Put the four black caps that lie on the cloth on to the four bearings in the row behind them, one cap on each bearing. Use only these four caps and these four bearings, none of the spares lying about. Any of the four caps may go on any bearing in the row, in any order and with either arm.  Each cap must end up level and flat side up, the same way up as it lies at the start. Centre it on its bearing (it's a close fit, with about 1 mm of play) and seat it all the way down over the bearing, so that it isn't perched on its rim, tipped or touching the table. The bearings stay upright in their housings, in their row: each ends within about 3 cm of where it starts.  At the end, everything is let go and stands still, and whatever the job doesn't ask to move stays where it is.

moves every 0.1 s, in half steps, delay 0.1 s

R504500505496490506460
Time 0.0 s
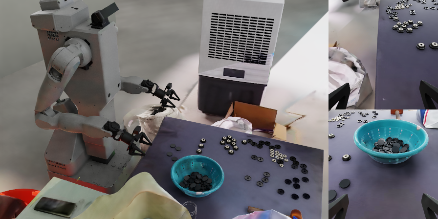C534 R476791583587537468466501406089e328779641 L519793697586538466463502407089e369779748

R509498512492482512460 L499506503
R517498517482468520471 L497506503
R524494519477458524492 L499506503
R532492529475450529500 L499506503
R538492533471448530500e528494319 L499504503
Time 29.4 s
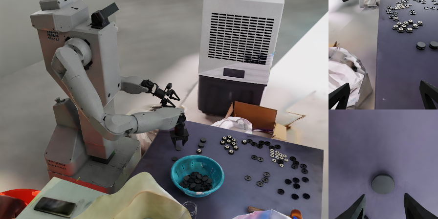C534 R518822624501600500599499517046e433741562 L519793697586538466463502407089e369779748

hold
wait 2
R498508501
R498516501
R497518499
R496518500
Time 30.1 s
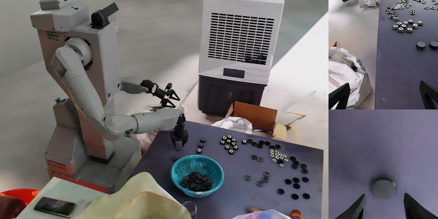C534 R518824624501600500599499516046e433741563 L519793697586538466463502407089e369779748

R498516501
R499510503
R499508503
R499508503
R500506500
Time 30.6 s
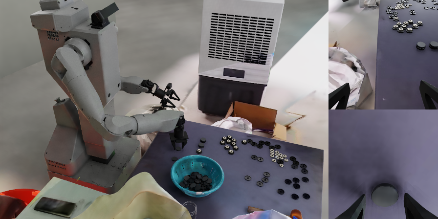C534 R518826624501600500599499516046e432743563 L519793697586538466463502407089e369779748

hold
hold
hold
hold
R500500500500498500479
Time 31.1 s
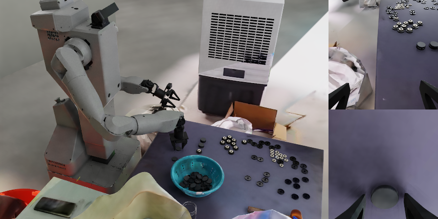C534 R518827624501600500599499516046e432743564 L519793697586538466463502407089e369779748

R500500500500498500479
R500500500500500500488
R500500500500500500495
R500498500500500500494
R500498500500500500494
R500482500500500500504
R500464500
R531444486503502501500
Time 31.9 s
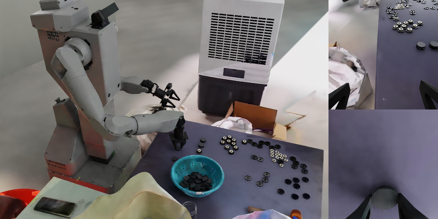C534 R517827625500600500598500518032e433742564 L519793697586538466463502407089e369779748

R563430468507504502500
R586440457510506498500
R584458462510506498500
R569478472509506501500
R543490490507502502500
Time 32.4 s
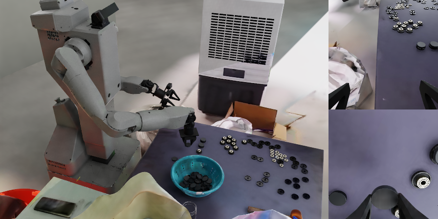C534 R533813617501600507599499514032e438737564 L519793697586538466463502407089e369779748

R544496488510504503500
R554496480511504502500
R561498475511506502500
R542494486506504500500
R530504495506502500500
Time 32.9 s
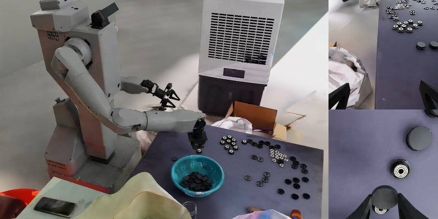C534 R543814612498599515599500510032e444737570 L519793697586538466463502407089e369779748

R523514498507502502500
R522518496507502502500
R511516500
R504516509
R500512511
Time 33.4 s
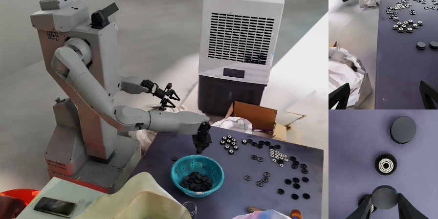C534 R548817611498598518600500509032e447737575 L519793697586538466463502407089e369779748

R498510511
R499512509
R498512507
R499512509
R499510509
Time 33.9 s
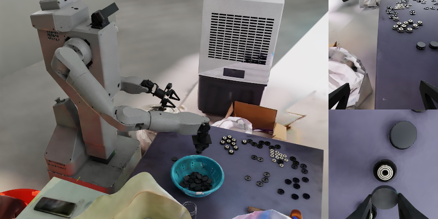C534 R548819612498598519600500509032e447738576 L519793697586538466463502407089e369779748

R499510509
R498506507
R500502504
hold
hold
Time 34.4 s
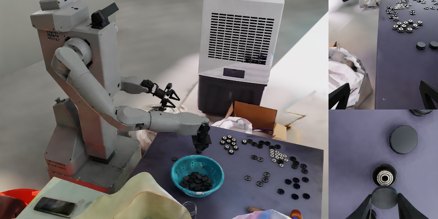C534 R548820614498598519600500509032e448739577 L519793697586538466463502407089e369779748

hold
R498506507
R498512511
R497516514
R497516514
R497512510
R498508507
R498506507
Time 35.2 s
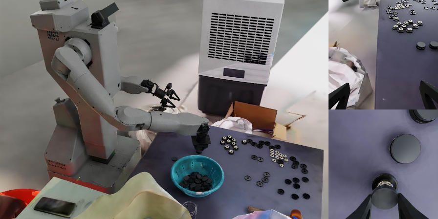C534 R548823616498598520600500509032e448740579 L519793697586538466463502407089e369779748

R498506505
R498504507
R498504505
R500504504
R500506504
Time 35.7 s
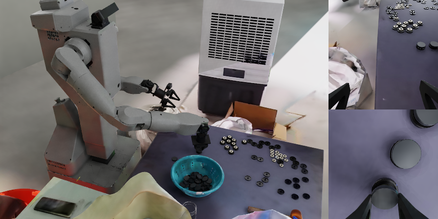C534 R548824618498598520600500510032e448741580 L519793697586538466463502407089e369779748

R498508505498502501500
R497508503496502500500
R499506503485500499500
R499506503476500498500
R499504503473500497500
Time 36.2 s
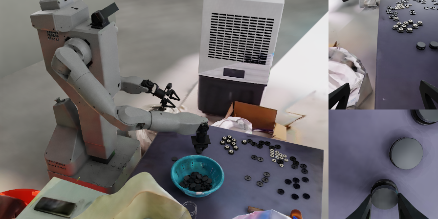C534 R548825617499599513600500508032e448741581 L519793697586538466463502407089e369779748

R498504505478498498500
R497504503489498500500
R498502505
R497502503
R496502501
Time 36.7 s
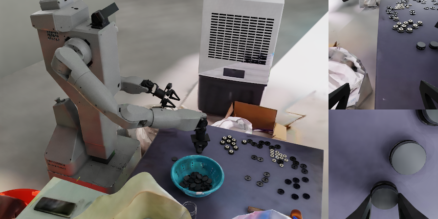C534 R548825618500600500600500509032e450739582 L519793697586538466463502407089e369779748

R496502501
R496502500
R497502499
hold
R498502501498500501516
R498502501500500500516
R500500500500500500513
R504496499
R504496499
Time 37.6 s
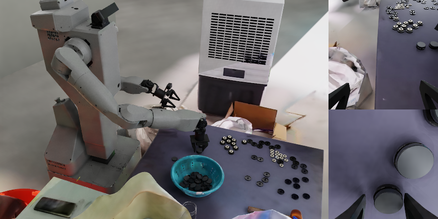C534 R547826618499600500600500509047e450739582 L519793697586538466463502407089e369779748

R504498499
hold
R502484499
R500468500
R476452488495498498500
R456440469490498495500
R439454450484496497500
R432474444482496498500
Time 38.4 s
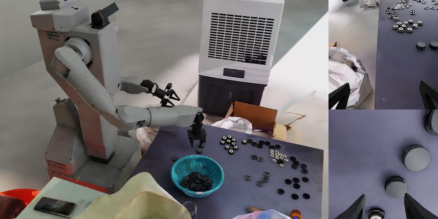C534 R542817619501600497599499512047e447737574 L519793697586538466463502407089e369779748

R432484451482494498500
R430490460484494497500
R431494460484494497500
R433494459484494497500
R437498457482494496500
